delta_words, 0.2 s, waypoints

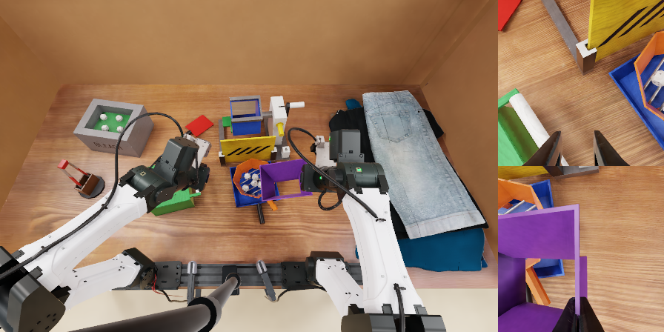R 165 626 285, -22 89 40, 97 22 3, 2. L -139 650 329, 22 78 58, 93 1 -37, 22. Camera 805, 0 89 46, 100 0 0

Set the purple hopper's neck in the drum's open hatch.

R right 15 up 23 away 24 tipaway 4 ccw 4 tipright 1 close 2 L left 9 up 1 near 5 tipaway 1 ccw 9 open 1
